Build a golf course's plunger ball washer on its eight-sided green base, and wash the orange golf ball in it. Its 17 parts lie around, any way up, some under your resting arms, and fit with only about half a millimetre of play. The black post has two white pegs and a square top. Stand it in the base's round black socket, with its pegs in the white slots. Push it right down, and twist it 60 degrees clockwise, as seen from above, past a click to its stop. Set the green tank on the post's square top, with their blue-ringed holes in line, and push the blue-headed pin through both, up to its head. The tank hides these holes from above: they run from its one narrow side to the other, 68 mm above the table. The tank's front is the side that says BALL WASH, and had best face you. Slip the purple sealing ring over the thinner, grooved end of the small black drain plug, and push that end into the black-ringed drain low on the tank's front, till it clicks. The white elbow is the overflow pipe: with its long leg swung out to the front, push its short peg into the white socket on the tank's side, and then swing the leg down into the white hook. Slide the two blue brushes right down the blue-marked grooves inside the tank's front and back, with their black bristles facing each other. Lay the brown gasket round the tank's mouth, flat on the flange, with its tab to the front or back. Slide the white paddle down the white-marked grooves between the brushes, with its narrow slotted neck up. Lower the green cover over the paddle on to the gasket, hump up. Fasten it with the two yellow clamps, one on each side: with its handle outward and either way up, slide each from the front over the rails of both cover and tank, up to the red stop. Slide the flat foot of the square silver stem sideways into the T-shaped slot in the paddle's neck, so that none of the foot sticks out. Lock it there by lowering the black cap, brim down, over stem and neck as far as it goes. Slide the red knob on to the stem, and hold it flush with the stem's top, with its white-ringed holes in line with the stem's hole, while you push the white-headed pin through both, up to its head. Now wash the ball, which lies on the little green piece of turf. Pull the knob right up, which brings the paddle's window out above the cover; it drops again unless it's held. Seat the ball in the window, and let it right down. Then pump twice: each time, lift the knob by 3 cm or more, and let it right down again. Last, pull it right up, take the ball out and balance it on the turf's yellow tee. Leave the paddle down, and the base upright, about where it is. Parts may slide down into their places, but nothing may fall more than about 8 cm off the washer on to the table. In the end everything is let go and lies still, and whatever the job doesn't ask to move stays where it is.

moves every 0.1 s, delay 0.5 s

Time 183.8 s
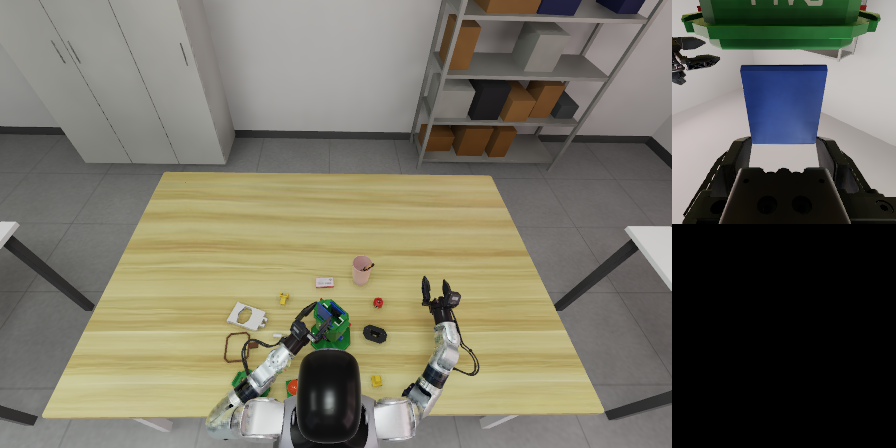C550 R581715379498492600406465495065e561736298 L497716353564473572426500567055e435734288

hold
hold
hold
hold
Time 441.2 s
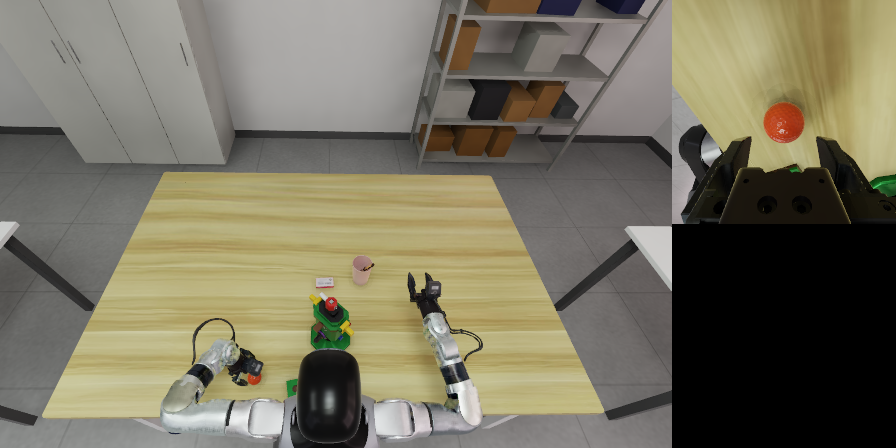C550 R569709380493504600402484494047e579714288 L440768323527596495525498597057e420700287

R504498497
R503498499
R503499499
R502499500
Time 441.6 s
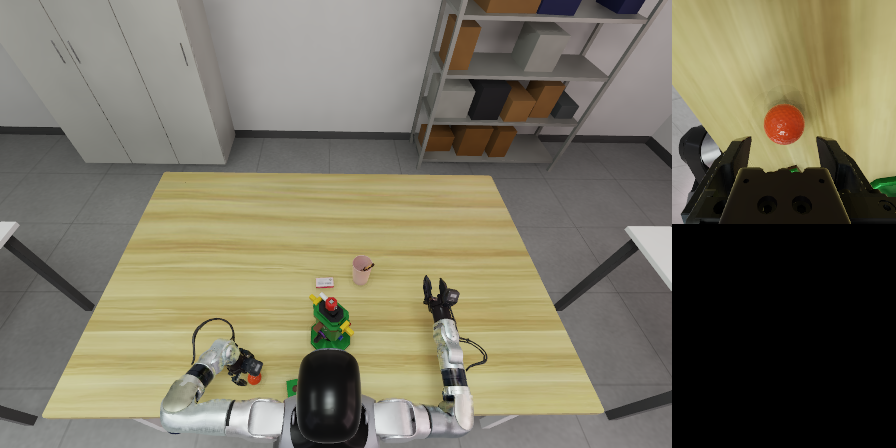C550 R580715379499495600406466498047e577720287 L440768323527596495524498597057e420700287

R502499500
R502500500
hold
hold
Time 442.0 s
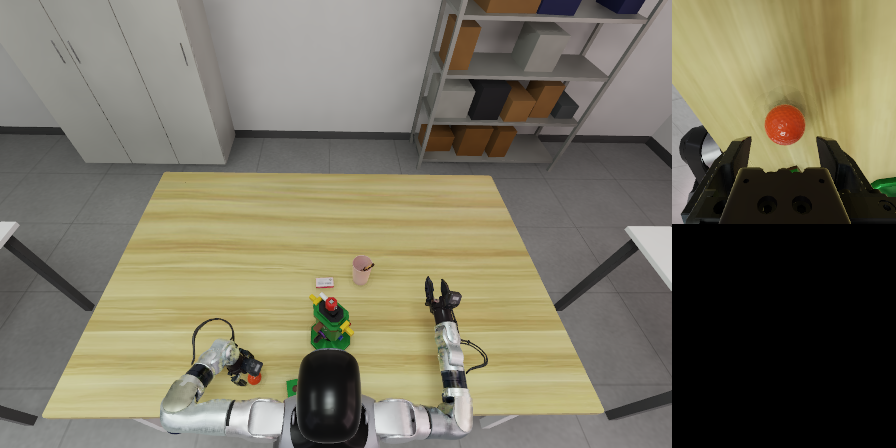C550 R581714379499492600406465497047e577721287 L440768323526596495524498597057e420700287

hold
hold
hold
hold
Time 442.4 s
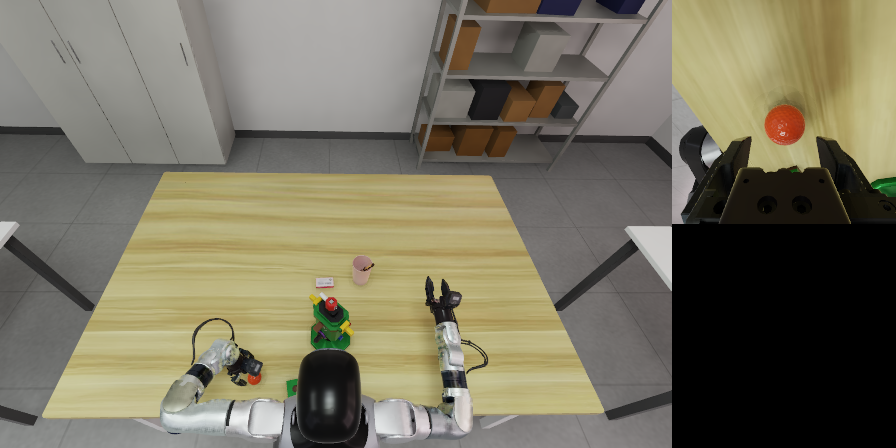C550 R582714379500492600406466497047e577721287 L440768323526596495524498597057e420700287

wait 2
L502506500
L503511500
L503511500
L502510499
L503510500
L503511500
L503509500
L502508500
L503508500
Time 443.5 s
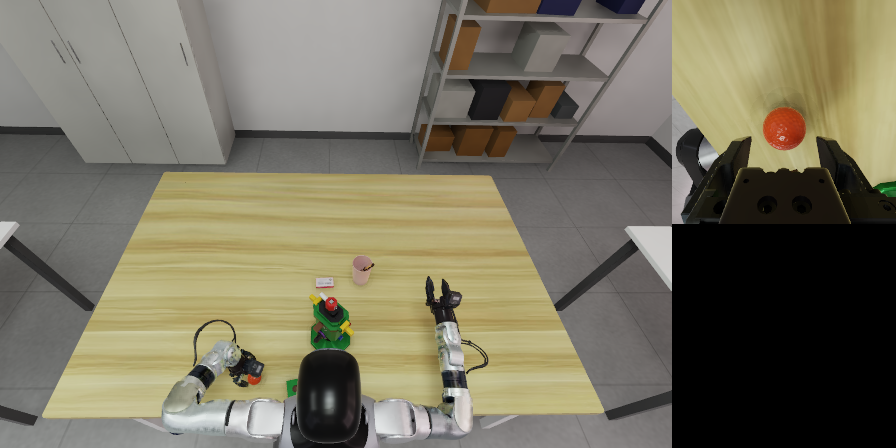C550 R582714379500492600406466497047e577721287 L441770323527596495524498597057e420702287

L503509500
L502506499500500500460
L501503500500500500460
L501501500500501500460
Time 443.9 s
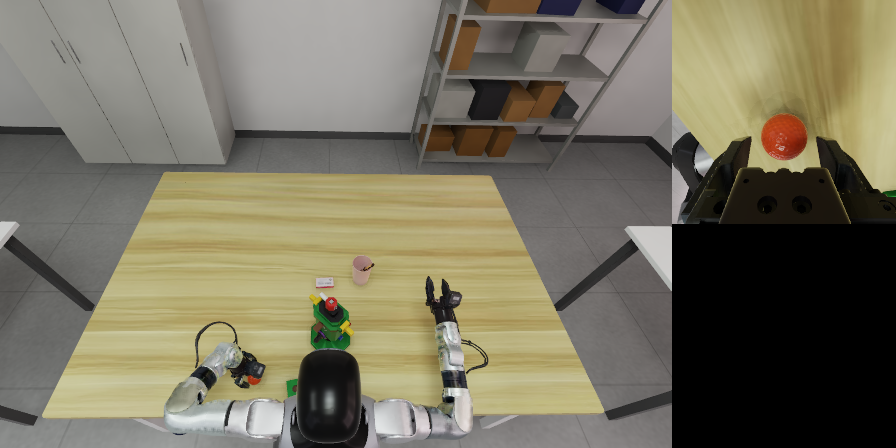C550 R582714379500492600406466497047e577721287 L441773322526596495524498597057e420705287

L501501500500501500460
L501501500500501500460
L501501500499500500460
L502501499
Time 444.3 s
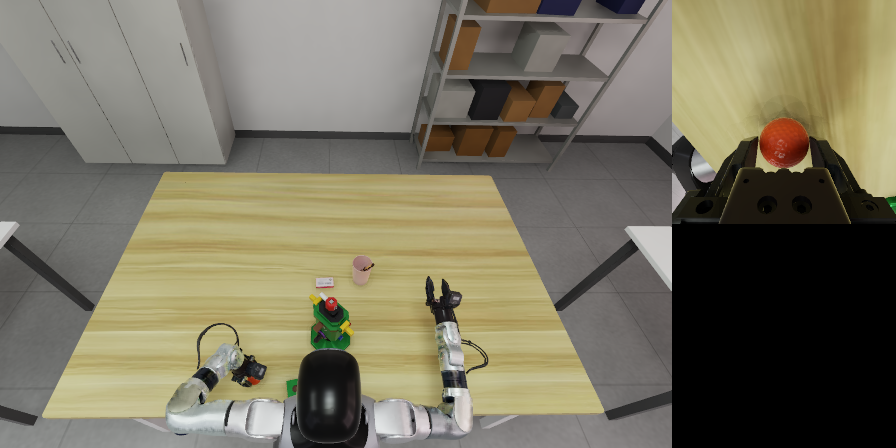C550 R582714379500492600406466497047e577721287 L441776322526596495524498597043e420706287

hold
hold
hold
hold
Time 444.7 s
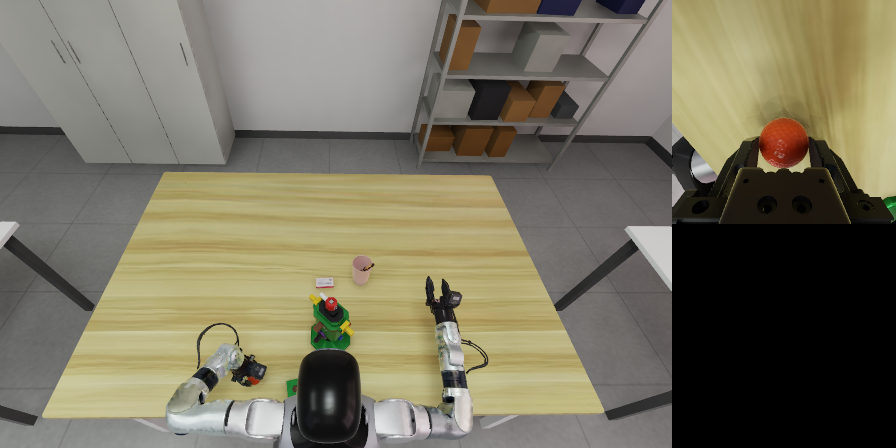C550 R582714379500492600406466497047e577721287 L441776323526596495524498597042e420706288

L501498499
L501495499
L501487499
L499480500
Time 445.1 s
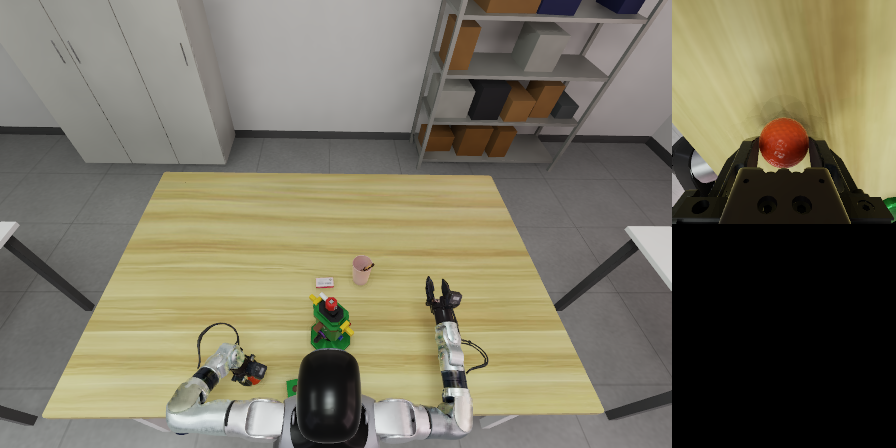C550 R582714379500492600406466497047e577721287 L441776323526597495524498597042e420707288

L505478502500499497490
L511479502499498494490
L531485501496496485490
L546489500494494479490
L561486498492496472490
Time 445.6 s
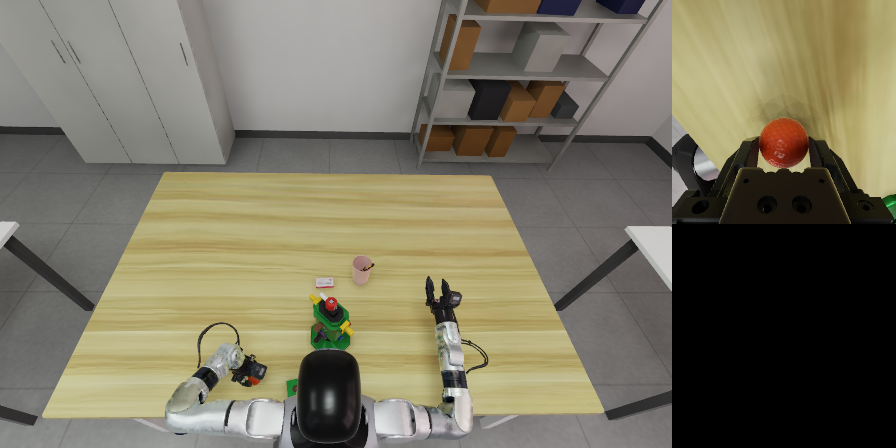C550 R582714379500492600406466497047e577721287 L441774322525597495524499597042e420705288

L565479495492499470490
L568475492493502466490
L568475490494504464490
L556484492496504469490
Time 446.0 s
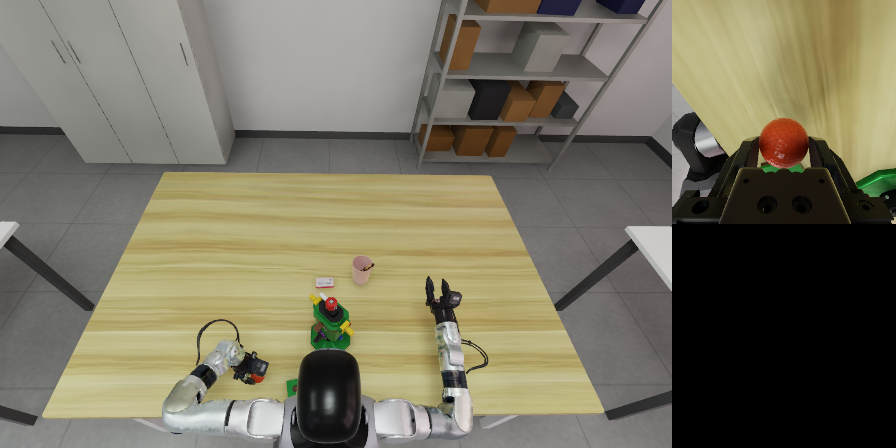C550 R582714379500492600406466497047e577721287 L448769322536593493521499598042e420703288

L544494494496503475490
L525500497497501486490
L514501498499501492490
L505499499500501497490
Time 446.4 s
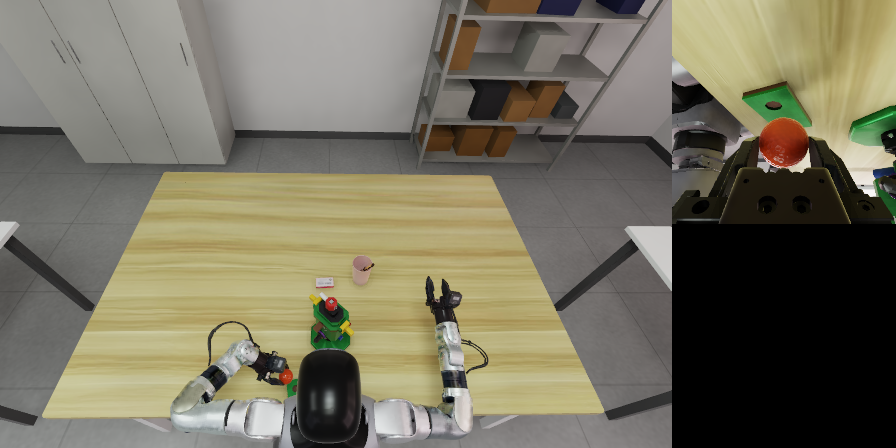C550 R582714379500492600406466497047e577721287 L471764320567573485520501598042e422712289

L503498500
L501498501
L501497501
L501497501
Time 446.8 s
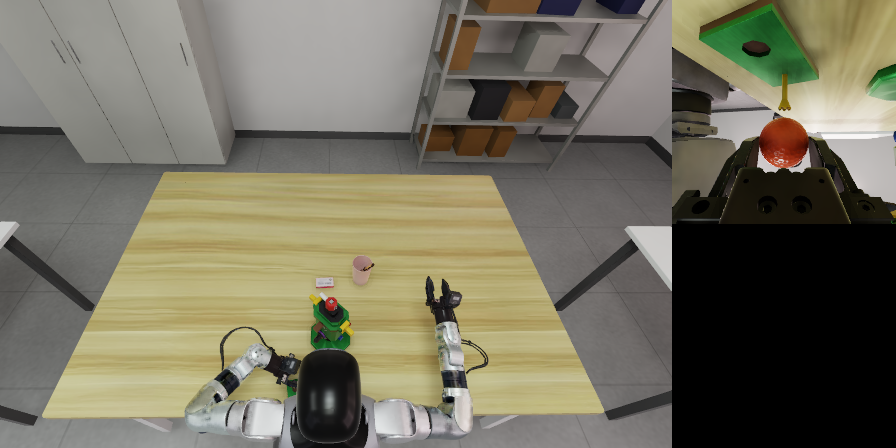C550 R582714379500492600406466497047e577721287 L485762318583552481523500597042e425722290

L501497501
L501497500
L501498500
L501498500
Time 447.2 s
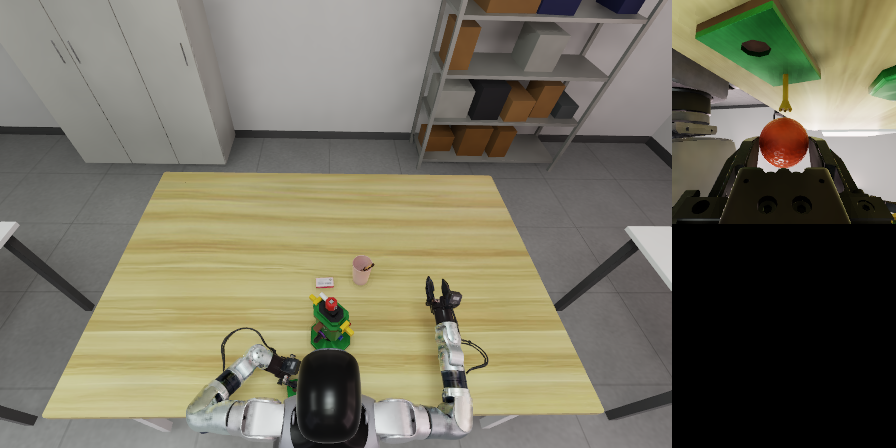C550 R582714379500492600406466497047e577721287 L486763317584550480523500597042e426722290

hold
hold
hold
hold
hold
